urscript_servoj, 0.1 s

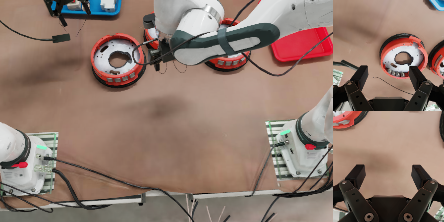R joints 60 5 3 -123 -1 127 48, 247 -33 202, 0 1 -100, 28 -96 -1, 82. L joints -34 2 14 -122 -14 113 -45, 445 297 227, -22 -12 -97, 50 -87 0, 82. Camera -249 8 1085, 34 -2 -94, -7 -100 0
servoj([1.0540, 0.0790, 0.0471, -2.1432, -0.0141, 2.2139, 0.8338]) # right
rq_move(0) # right
servoj([-0.6007, 0.0313, 0.2380, -2.1222, -0.2447, 1.9780, -0.7809]) # left
rq_move(1) # left

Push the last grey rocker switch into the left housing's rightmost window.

servoj([1.0536, 0.0811, 0.0466, -2.1385, -0.0146, 2.2084, 0.8327]) # right
servoj([-0.6003, 0.0424, 0.2365, -2.1134, -0.2455, 1.9765, -0.7785]) # left
